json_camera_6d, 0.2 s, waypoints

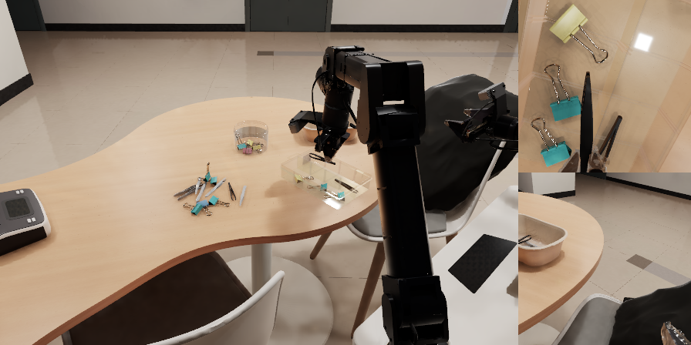R 525 -143 1036, -59 -32 75, 80 -37 47, 88. L 169 -35 950, -3 78 62, 53 -52 67, 6. Camera 565, 0 -85 -53
{"right": {"position": [0.525, -0.143, 1.036], "rotation": [-0.126, -0.874, -0.469, 0.801, -0.368, 0.472], "gripper": 0.088}, "left": {"position": [0.169, -0.035, 0.950], "rotation": [-0.848, -0.345, 0.402, 0.529, -0.515, 0.674], "gripper": 0.006}}

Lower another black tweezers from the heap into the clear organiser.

{"right": {"position": [0.525, -0.143, 1.036], "rotation": [-0.125, -0.874, -0.469, 0.801, -0.368, 0.472], "gripper": 0.088}, "left": {"position": [0.219, -0.035, 0.950], "rotation": [-0.722, -0.397, 0.567, 0.690, -0.477, 0.545], "gripper": 0.000}}
